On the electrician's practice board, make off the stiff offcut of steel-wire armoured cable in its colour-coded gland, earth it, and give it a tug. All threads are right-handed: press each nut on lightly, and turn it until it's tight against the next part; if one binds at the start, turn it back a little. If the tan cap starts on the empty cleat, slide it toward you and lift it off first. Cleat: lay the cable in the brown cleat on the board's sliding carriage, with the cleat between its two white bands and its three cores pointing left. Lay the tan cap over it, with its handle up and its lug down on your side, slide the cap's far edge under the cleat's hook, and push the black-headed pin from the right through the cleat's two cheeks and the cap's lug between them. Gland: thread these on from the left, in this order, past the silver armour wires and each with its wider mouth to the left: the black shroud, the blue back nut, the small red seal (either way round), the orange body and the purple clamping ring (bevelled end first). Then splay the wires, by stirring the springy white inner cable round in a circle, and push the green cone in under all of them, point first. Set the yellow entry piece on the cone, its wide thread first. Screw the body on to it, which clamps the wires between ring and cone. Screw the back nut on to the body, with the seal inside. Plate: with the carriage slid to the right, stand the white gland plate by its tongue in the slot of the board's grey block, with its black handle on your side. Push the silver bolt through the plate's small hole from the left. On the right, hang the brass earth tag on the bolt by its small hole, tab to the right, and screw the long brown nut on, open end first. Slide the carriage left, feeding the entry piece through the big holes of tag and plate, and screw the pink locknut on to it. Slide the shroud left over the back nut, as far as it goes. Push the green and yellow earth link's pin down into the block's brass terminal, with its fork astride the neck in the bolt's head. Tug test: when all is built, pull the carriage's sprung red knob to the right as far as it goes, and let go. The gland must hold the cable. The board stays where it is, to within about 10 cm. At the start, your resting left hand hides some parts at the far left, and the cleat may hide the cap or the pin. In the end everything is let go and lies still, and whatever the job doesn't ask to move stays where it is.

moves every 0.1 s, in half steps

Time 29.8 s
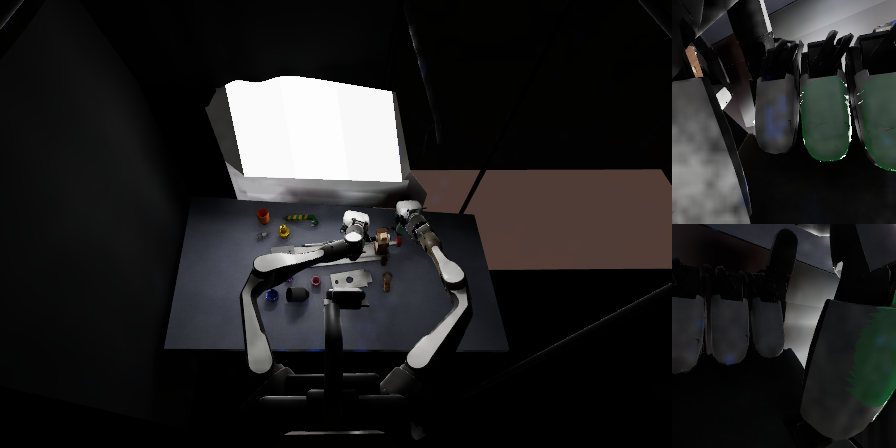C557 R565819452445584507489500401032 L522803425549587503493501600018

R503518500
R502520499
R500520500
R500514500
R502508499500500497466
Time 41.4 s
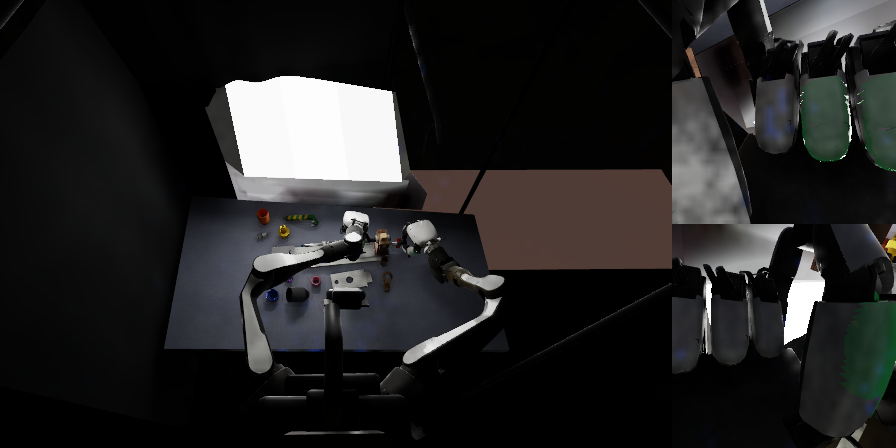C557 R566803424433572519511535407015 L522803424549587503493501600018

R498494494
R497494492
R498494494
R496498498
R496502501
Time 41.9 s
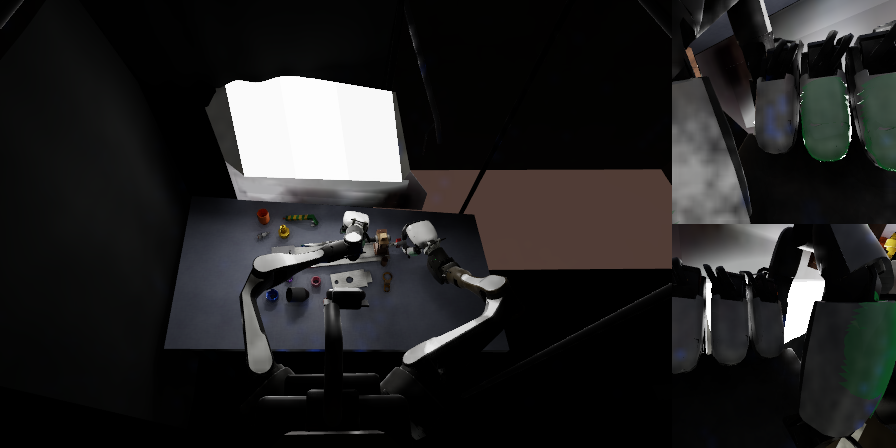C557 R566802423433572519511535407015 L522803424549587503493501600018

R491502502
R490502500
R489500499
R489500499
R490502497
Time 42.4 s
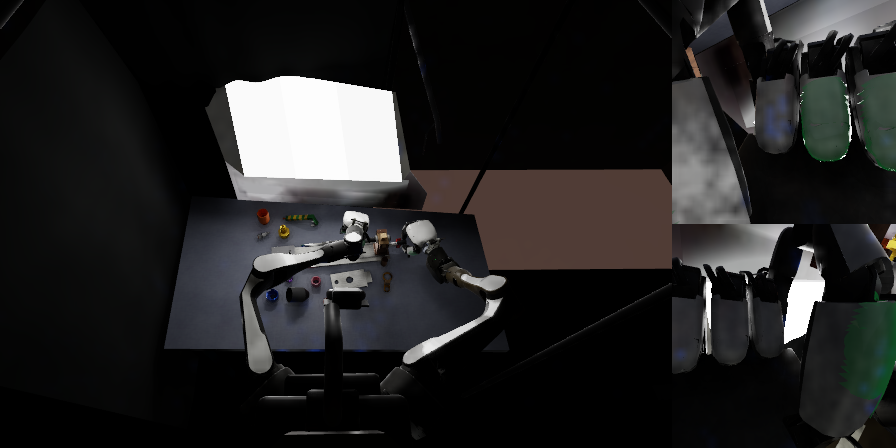C557 R566802424434572520511536407015 L522803424549587503493501600018

R490502497
R490502497
R490502497
R492502496
R492502496
R493502498
R493502498
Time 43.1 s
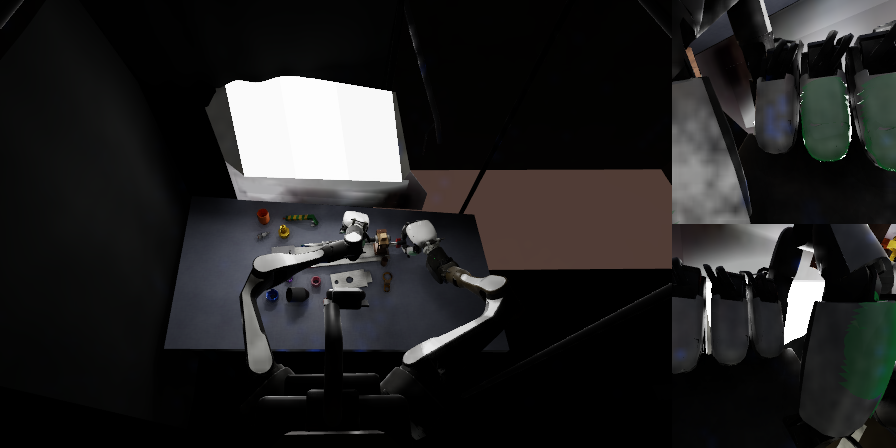C557 R565802424434572520510536407015 L522803424549587503493501600018

R493502498
R496500498
R496502498
R496502498
R496502498
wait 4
R503500500
R510500500
R515500503
R521500504
R529496511
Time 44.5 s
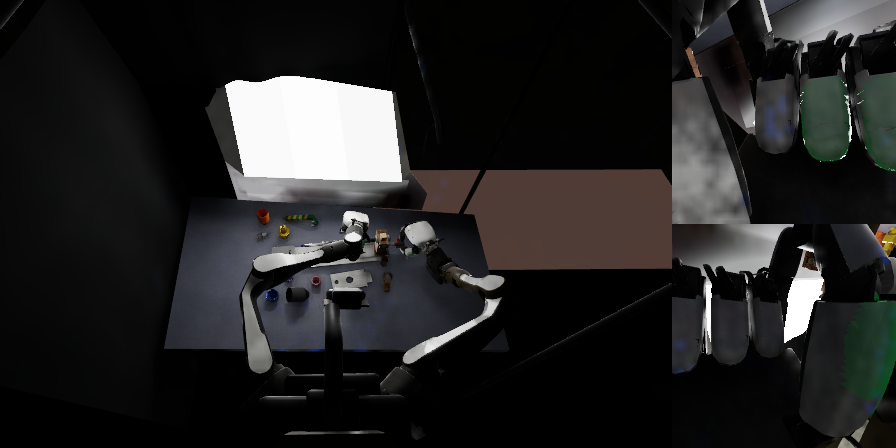C557 R564803423431570518511534407015 L522803424549587503493501600018

R530496509485502494490
R529494511468504492490
R530492512462504487490
R531492511462504484490
R531492511462504484490
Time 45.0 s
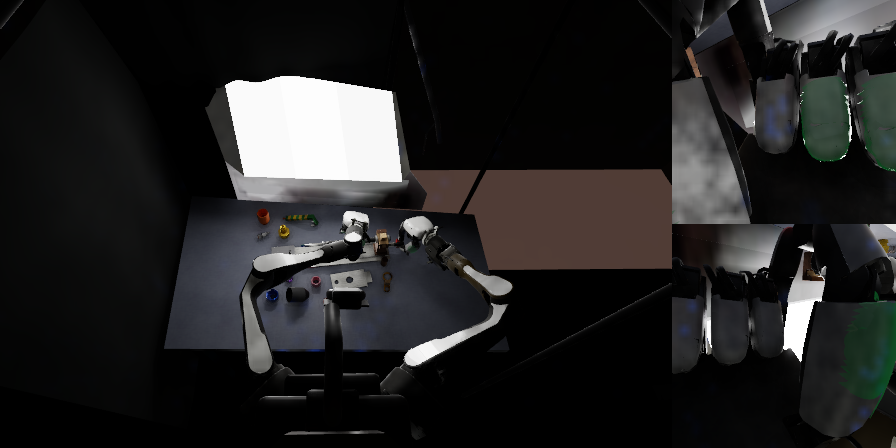C557 R563803422432573495512505401015 L522803424549587503493501600018

R529494508466502486490
R533498513478502484490
R534498514489502486490
R535498516496502485490
R534498514503502488490
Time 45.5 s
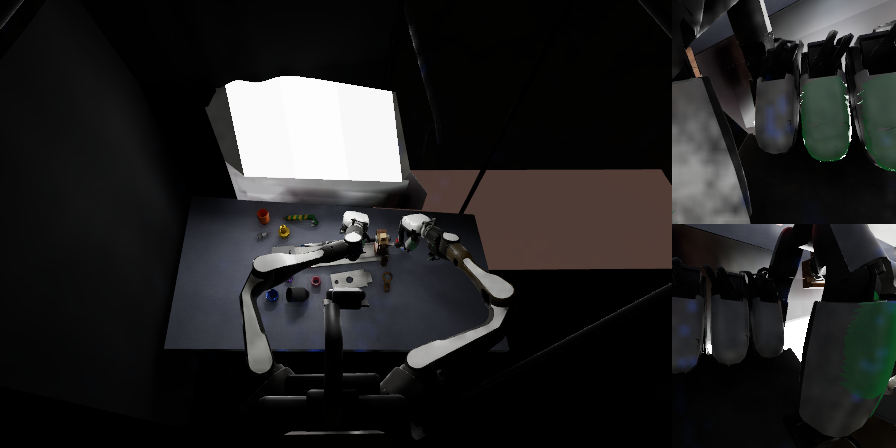C557 R563803422434574484514491401014 L522803424549587503493501600018

R529498511504502492490
R527498509502504496490
R529498508501504494490
R529498508502506493490
R526498508504504495490
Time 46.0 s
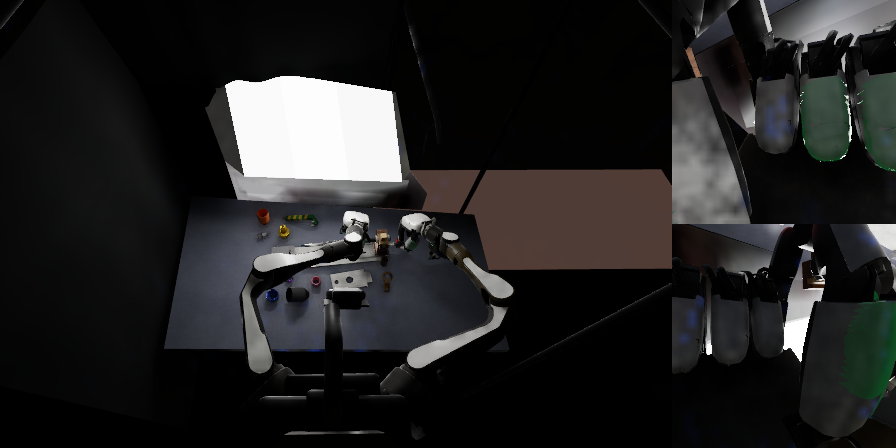C557 R563803423435575484515491401014 L522803424549587503493501600018

R519498505
R518500504
R515500503
R514498505
R504498502
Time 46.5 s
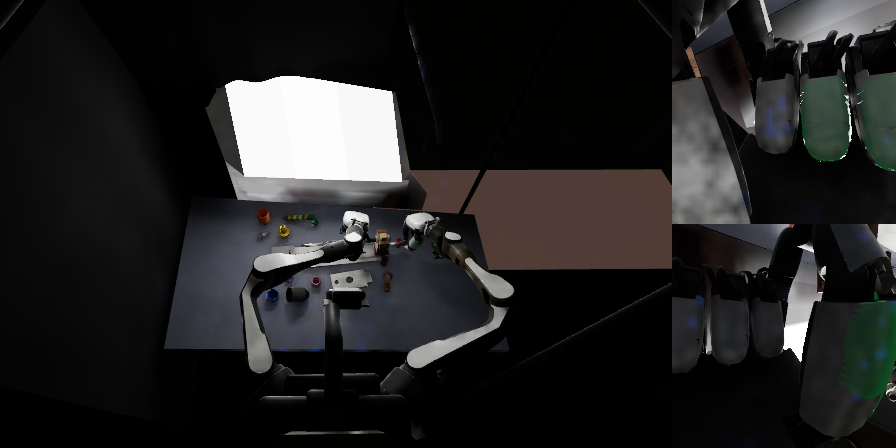C557 R568803424438577487510492401014 L522803424549587503493501600018

R488498497
R484498495
R489500496
R493500498
R493500498
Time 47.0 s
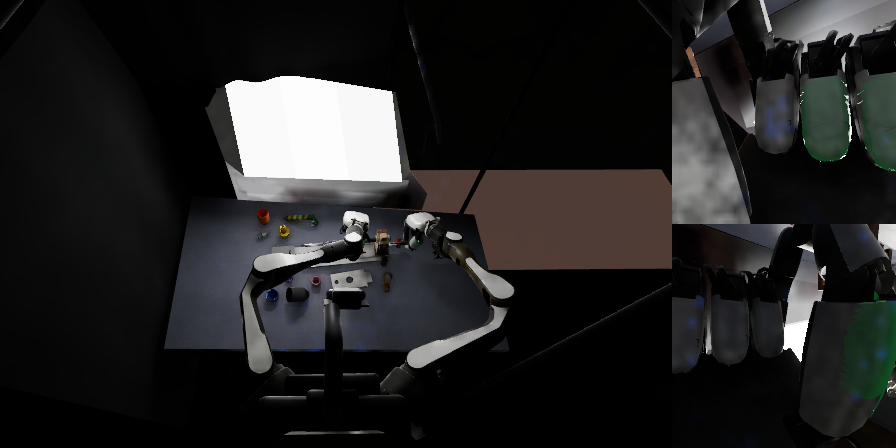C557 R568803424437576487511492401014 L522803424549587503493501600018

R496500498
hold
hold
hold
R497500500501502492490
R493500498502506483490
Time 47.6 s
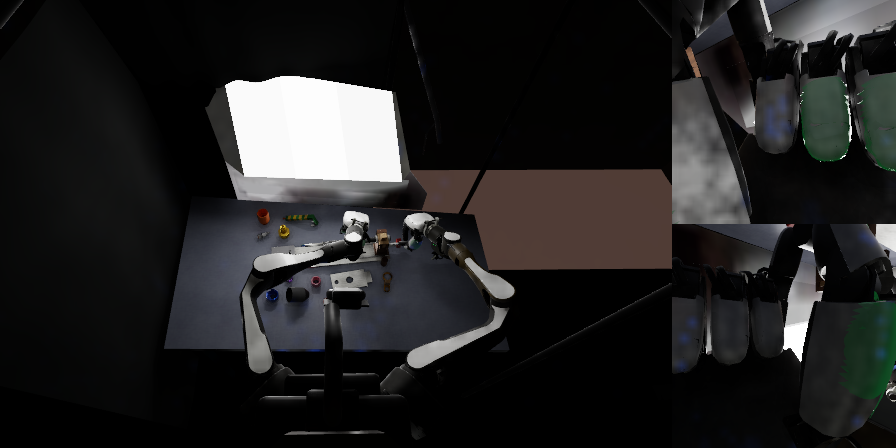C557 R567803424437577487510491401014 L522803424549587503493501600018

R490496500504506479490
R490496503511506481490
R497496502507504487490
R498496504504504495490
R498494504496502498490
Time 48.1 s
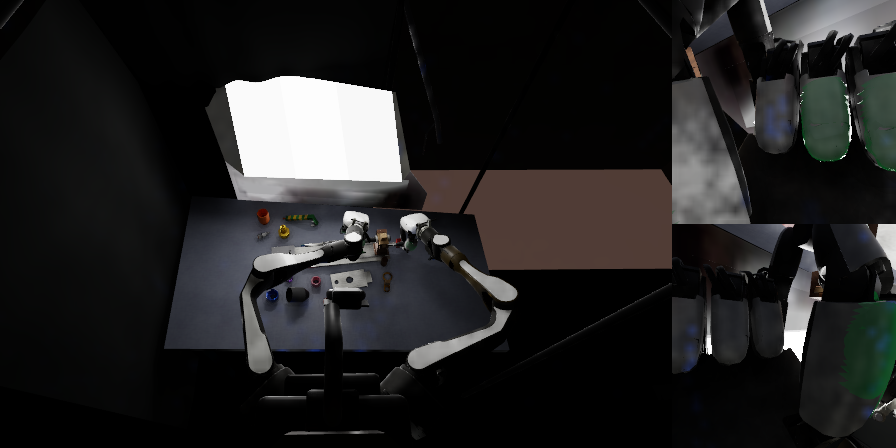C557 R566803423448585492507495400014 L522803424549587503493501600018

R501494504494504499490
R498494504494504502490
R497494502494504505490
R494496502494502505490
R494496502495502504490
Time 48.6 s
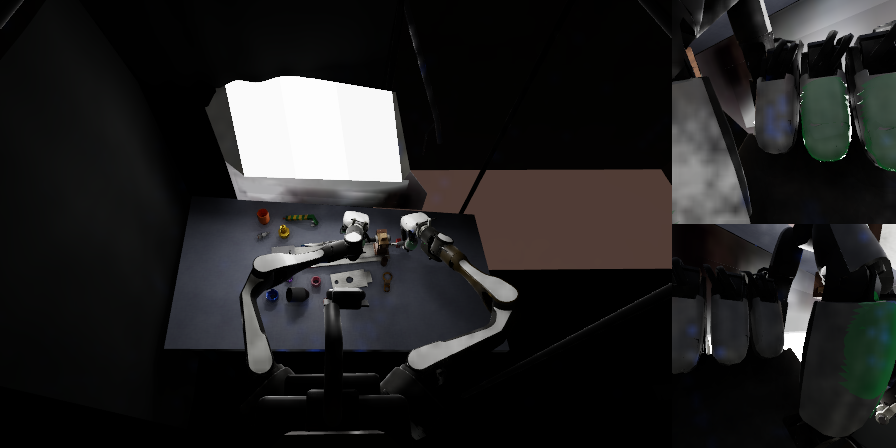C557 R566803424448585492506494400014 L522803424549587503493501600018

R494496502
R496498501
hold
hold
hold
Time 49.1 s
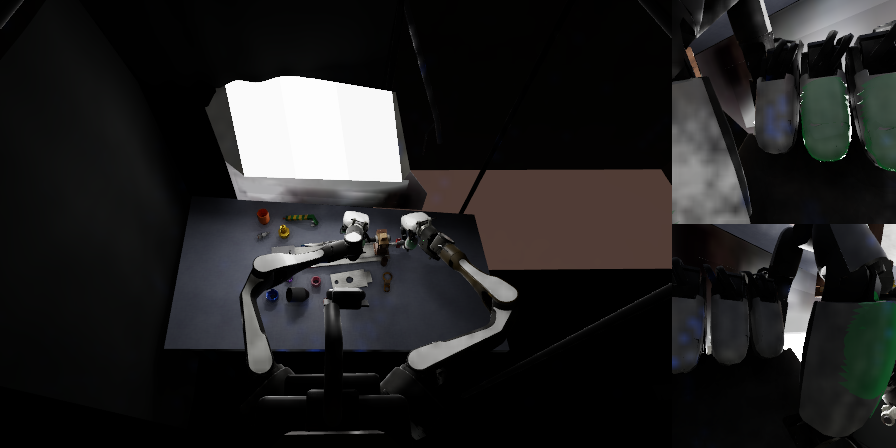C557 R566803424448585492505493400014 L522803424549587503493501600018

hold
hold
hold
hold
hold
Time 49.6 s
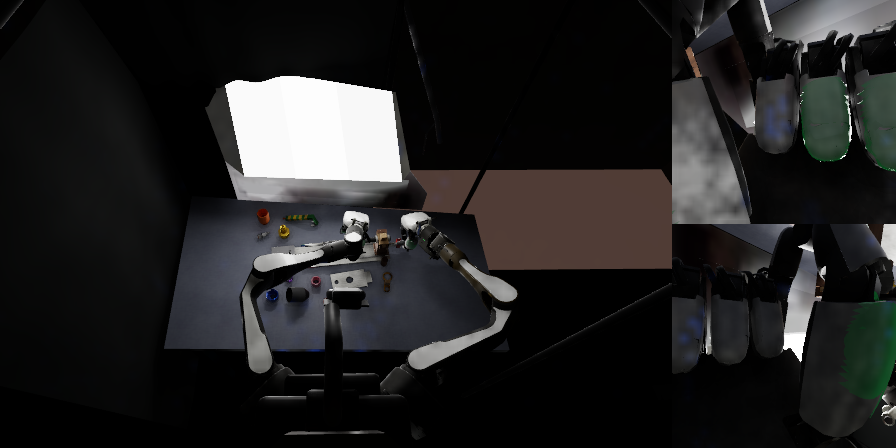C557 R566803424448585491505493400014 L522803424549587503493501600018

hold
hold
R496500501
R493500501
R493500501
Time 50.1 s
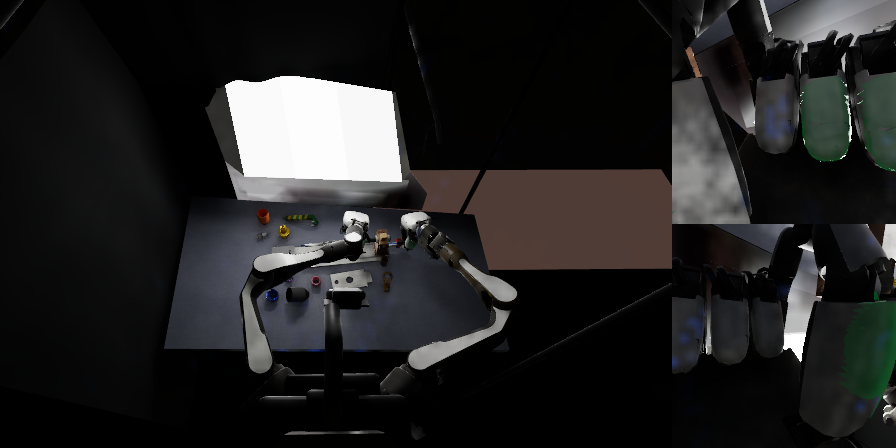C557 R566803424448585492504493400014 L522803424549587503493501600018

R492500499
R492502499
R493504501
R491506502
R490506500
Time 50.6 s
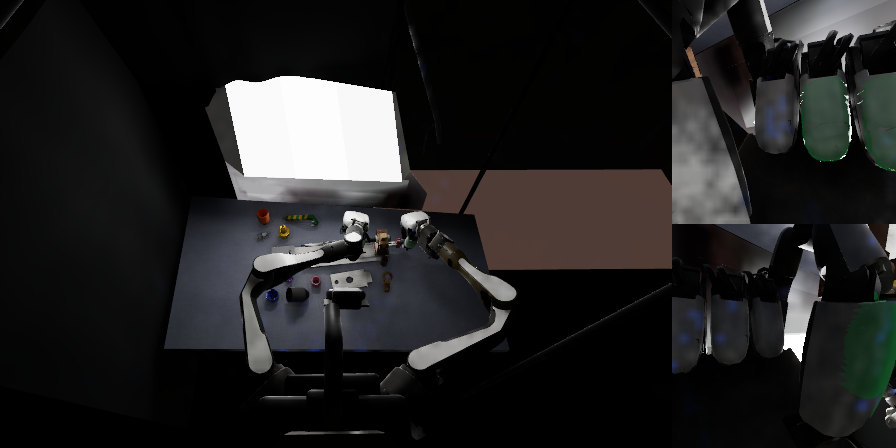C557 R566803425448585492504493400014 L522803424549587503493501600018

R492502496
R491498492
R491496489
R491494489
R489498493
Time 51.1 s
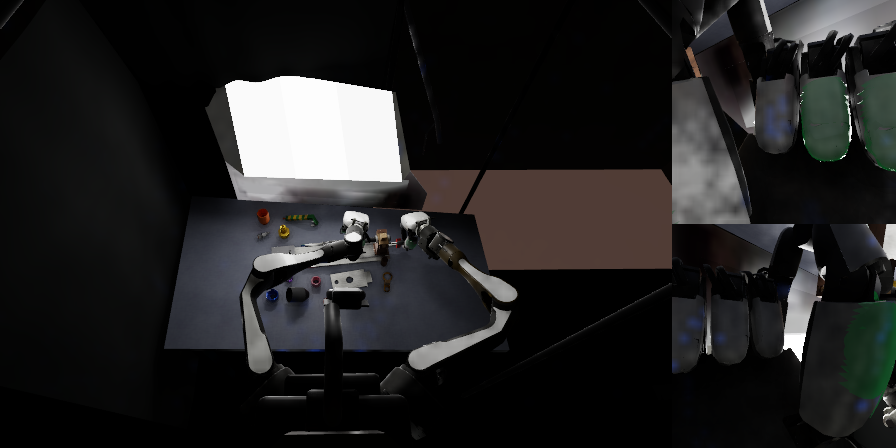C557 R566802424449585492504493400014 L522803424549587503493501600018

R486502498
R483502498
R481502495
R481502495
R482502496
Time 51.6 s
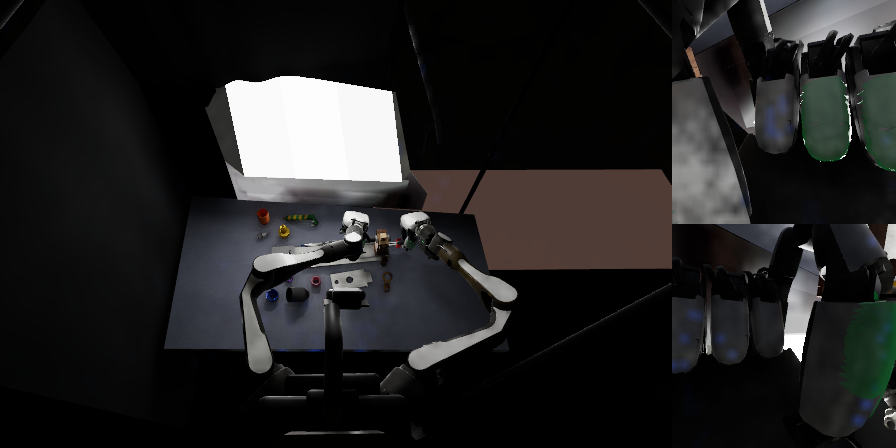C557 R566802424449586493503493400014 L522803424549587503493501600018

R482502496
R482502496
R484502495
R484502495
R484502495
R484502495
R486500495
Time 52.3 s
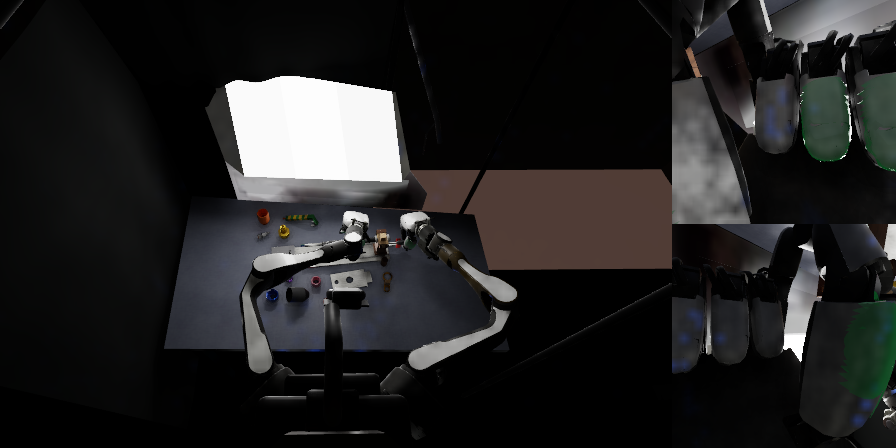C557 R566802424449586493503493400014 L522803424549587503493501600018

R488500497
R489500496
R489500496
R490500497
R490500497
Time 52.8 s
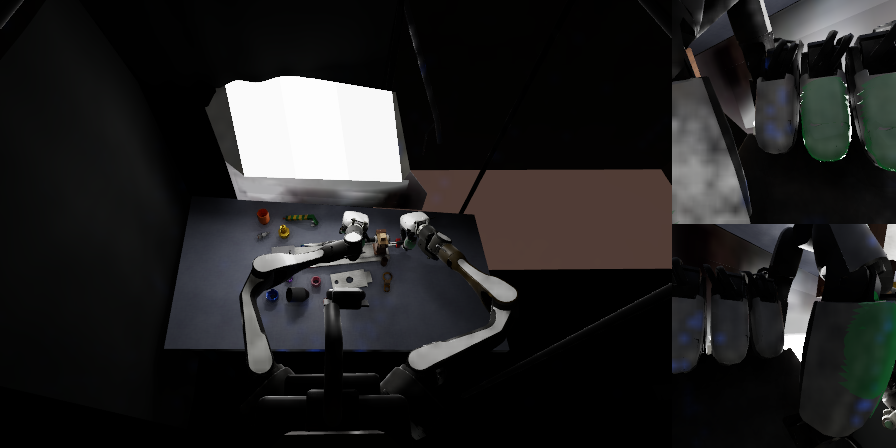C557 R565802424449586493503493400014 L522803424548588503492501600018

R490500497
R493500498
R493500498
R494500499
R494500499 L504500499
R494500499 L504500499
R496500498 L506500501
R496500498 L506500501
L506500501
L506500501
L506500501
R506500501 L506500501
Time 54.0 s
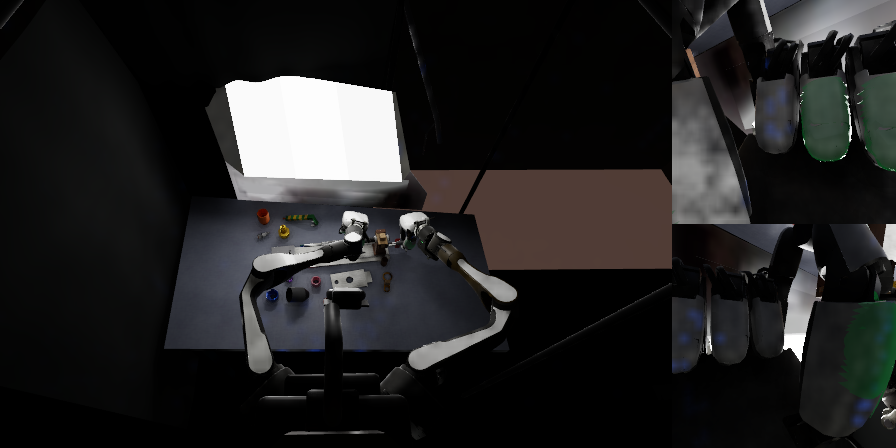C557 R565803424449586492504493400014 L521803424548588503492501600018

R512500503 L507500499
R516500505 L506500501
R521498507 L506500501
R523498507 L507500499
R518502504504500505490 L506500501
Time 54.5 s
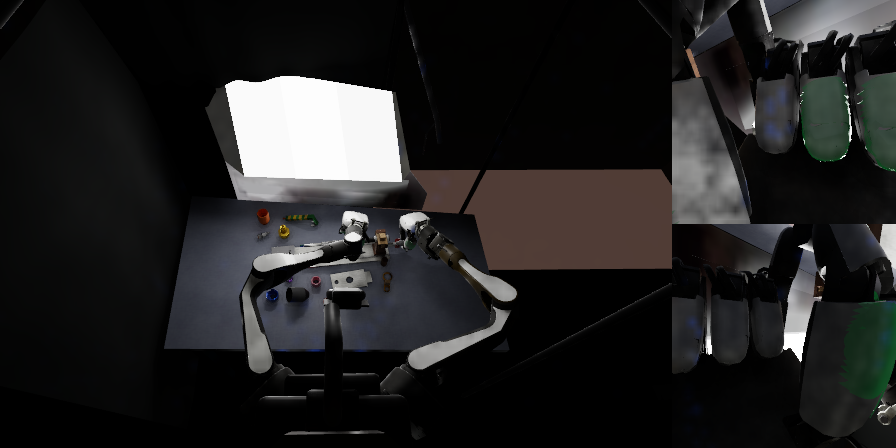C557 R565803424447585491507494400014 L521803424548588503492501600018

R518500504 L506500501
R518500504 L506500501
R518498504 L507500499
R518498504 L506500501
R518498504 L506500501
R519498505 L507500499
R516498505 L507500499
R516498505 L506500501
R515498503 L506500501
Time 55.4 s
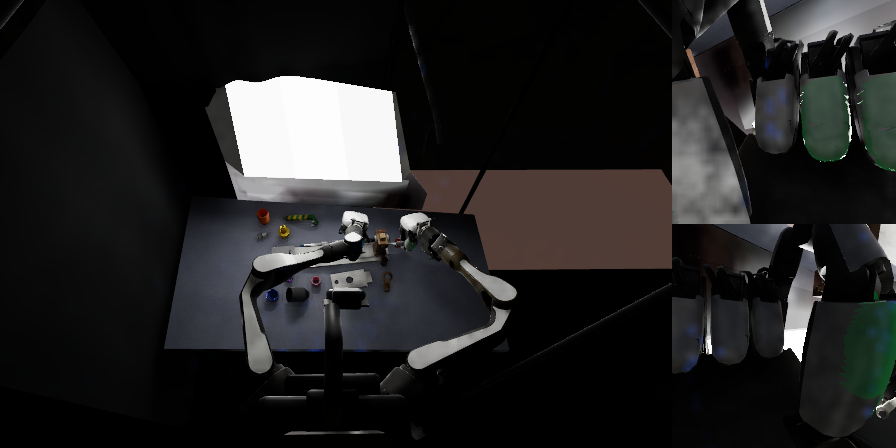C557 R565803423445583491508494400014 L521803424548588503492501600018

R514498505 L506500501
R511498504
R510500503
R508500504
R507500502
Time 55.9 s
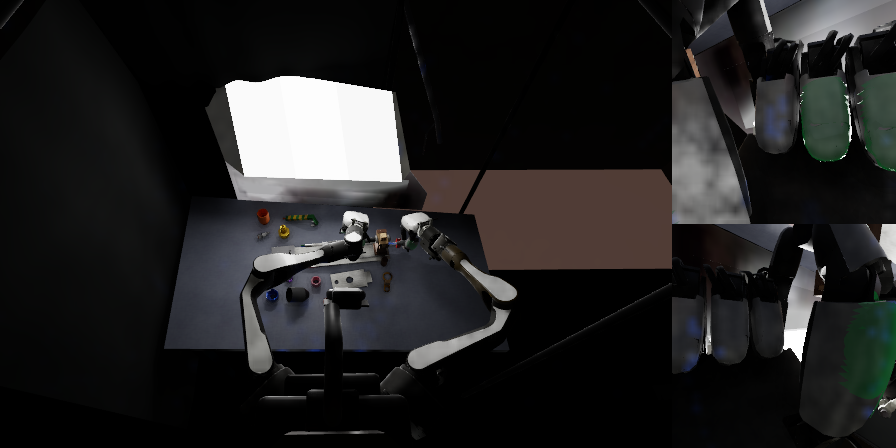C557 R566803424445583492507494400014 L522803424549587503492501600018

R506500501
R506500501
R504500502
R503500500
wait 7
R502500503500490510490
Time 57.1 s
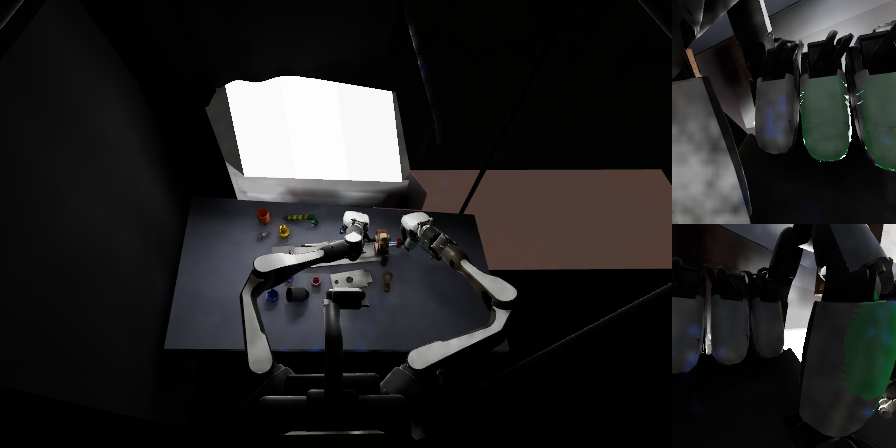C557 R566803424445583492507495400014 L522803424549587503493501600018

R501502502496486511490
R503504500493472511490
R501504502495474506490
R499506498496480505490
R499506498498492501490
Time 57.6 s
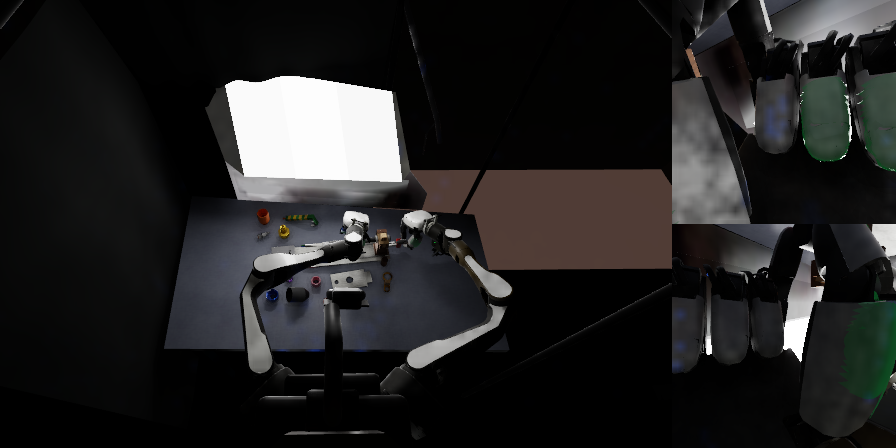C557 R566802425439577483519494402014 L522803424549587503493501600018

R499506498
R499506498
R500506497
R500504497
R499504498
hold
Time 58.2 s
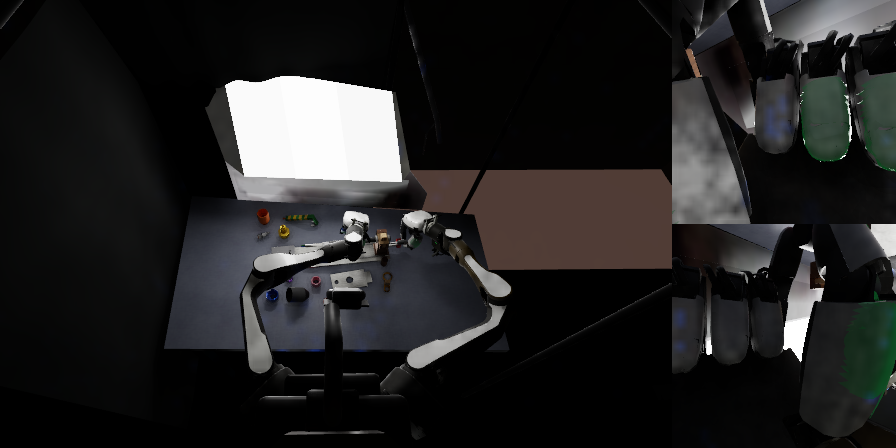C557 R566803425439577482520493402014 L522803424549587503493501600018

hold
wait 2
R499502496
R498504494
R495504494
R496500498
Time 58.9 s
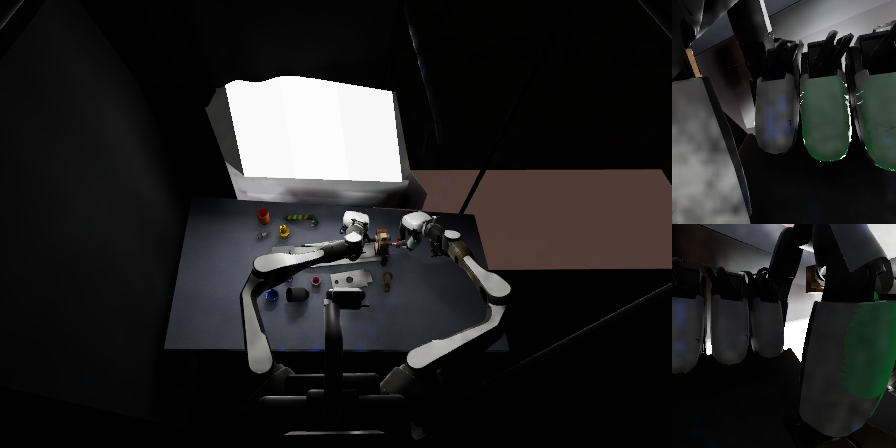C557 R566804424439577481521493402014 L522803424549587503493501600018

R496498498
R493498498
R494498499
R493500501
R492498499
R492496496
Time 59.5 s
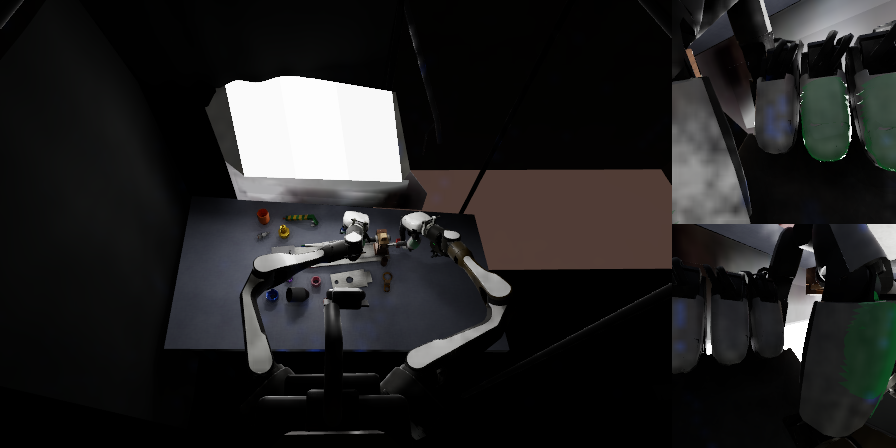C557 R566804424440578482520493402014 L522803424549587503493501600018

R489496496
R488496497
R486496498
R482498496
R479498496
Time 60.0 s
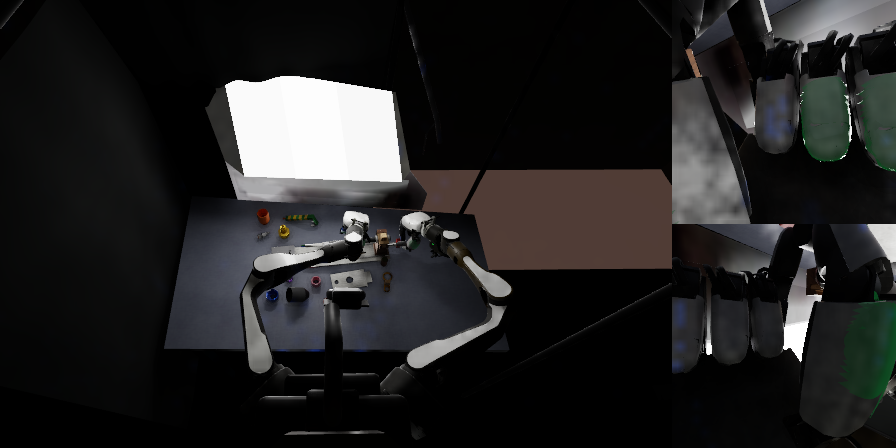C557 R566804424440578482519493402014 L522803424549587503493501600018

R476496496
R480494498
R491492502
R501492504
R504492505
R504492505
R504492505
R504492505
R501494504
R500494503
R500496503
R500496503
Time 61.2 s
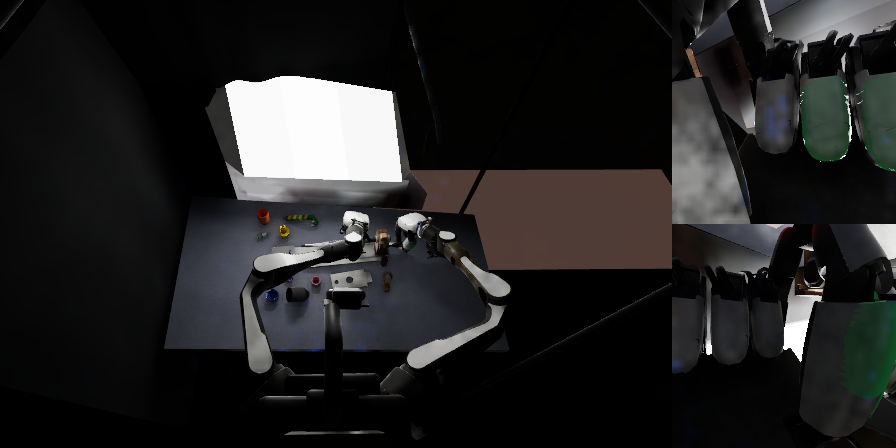C557 R562804423440577481521492403014 L522803424549587503493501600018

hold
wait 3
R511500501
R521500501
R530502502
R539504505
